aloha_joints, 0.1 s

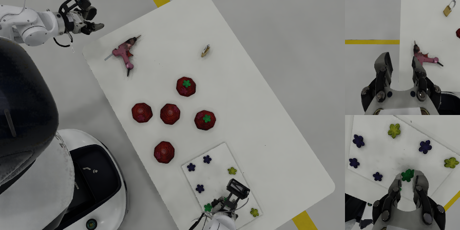R joints -66 -31 64 -93 -36 -6 51, 415 -365 49, 38 17 -91, 41 -91 0, 27. L joints 127 -30 -104 -117 29 15 -6, 356 434 152, 82 2 -58, 2 -100 0, 55. Camera 306 -177 1107, 10 17 -98, 86 -52 0
[2.209, -0.528, -1.819, -2.037, 0.512, 0.256, -0.112, 0.45, -1.160, -0.537, 1.110, -1.627, -0.627, -0.102, 0.898, 0.22]

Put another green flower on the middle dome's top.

[2.209, -0.528, -1.819, -2.037, 0.512, 0.256, -0.112, 0.46, -1.135, -0.570, 1.089, -1.700, -0.647, -0.049, 0.949, 0.14]
